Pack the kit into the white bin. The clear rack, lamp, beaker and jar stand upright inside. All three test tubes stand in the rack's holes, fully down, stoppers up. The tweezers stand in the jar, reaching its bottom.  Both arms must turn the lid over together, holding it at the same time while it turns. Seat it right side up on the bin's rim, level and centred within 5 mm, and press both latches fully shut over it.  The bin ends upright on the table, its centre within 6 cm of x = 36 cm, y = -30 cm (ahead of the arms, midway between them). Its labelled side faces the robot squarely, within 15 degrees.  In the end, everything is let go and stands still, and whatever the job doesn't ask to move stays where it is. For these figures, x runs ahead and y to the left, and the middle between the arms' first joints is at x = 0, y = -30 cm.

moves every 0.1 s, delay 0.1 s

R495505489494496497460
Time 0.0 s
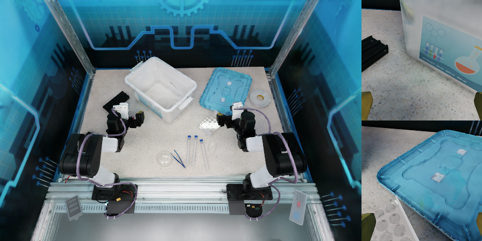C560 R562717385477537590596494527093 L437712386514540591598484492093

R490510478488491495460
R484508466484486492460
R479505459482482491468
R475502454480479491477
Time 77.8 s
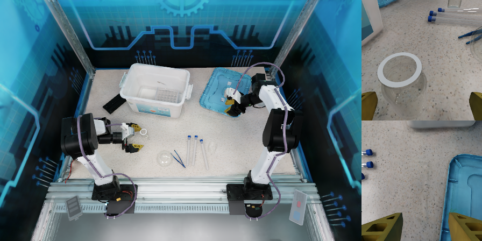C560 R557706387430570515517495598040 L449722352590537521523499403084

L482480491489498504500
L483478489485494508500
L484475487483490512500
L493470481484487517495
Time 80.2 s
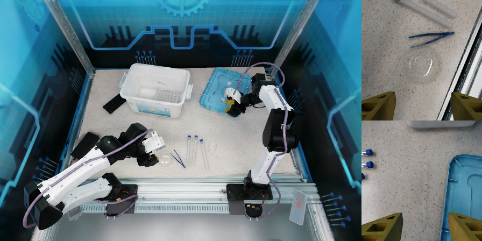C560 R557706387430570515517495598040 L474700323546586523546499411049

L505503509505497499500
L506504508504498499500
L506503508504498499500
L506500509505498498500
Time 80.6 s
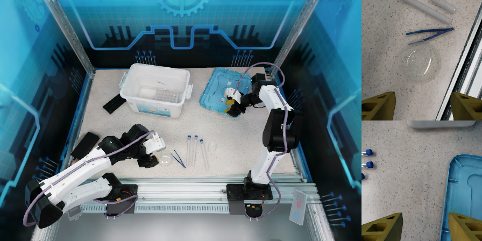C560 R557706387430570515517495598040 L474703322544587520546498411049

L506498509506498497500
L506496510506498497500
L506496510507497497500
L506495510507497496500
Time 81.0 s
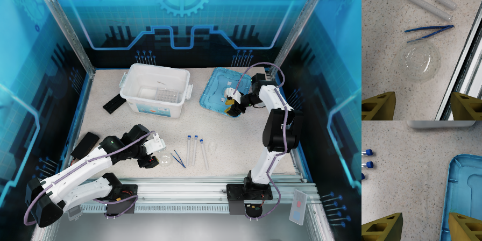C560 R557706387430570515517495598040 L474704322543588520545497411049

L506495510507497496500
L505494510506497496500
L505493509505498497500
L504494506504499497500
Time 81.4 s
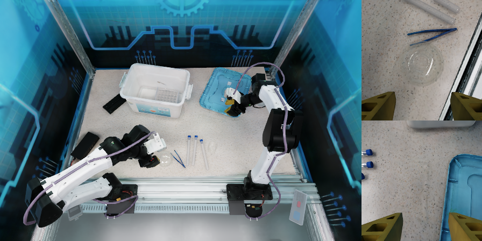C560 R557706387430570515517495598040 L475704324544587523547500412049

L502497503
L501498501
hold
hold
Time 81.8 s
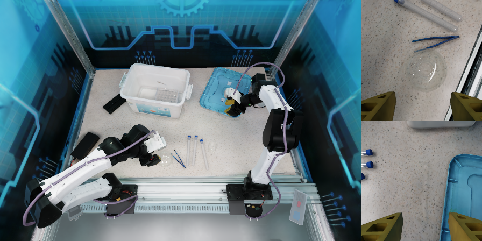C560 R557706387430570515517495598040 L476702325546585526547502412049

L499502499
L499502499
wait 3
L512500509503499496500
L524500518507498492500
L523500518507498492500
L522507516505498494500
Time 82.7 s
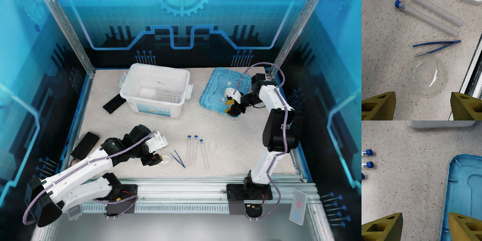C560 R557706387430570515517495598040 L478704326548583528548502412049

L520513514503498495500
L517522509501499499500
L513525506499500501500
L508520503499500502500
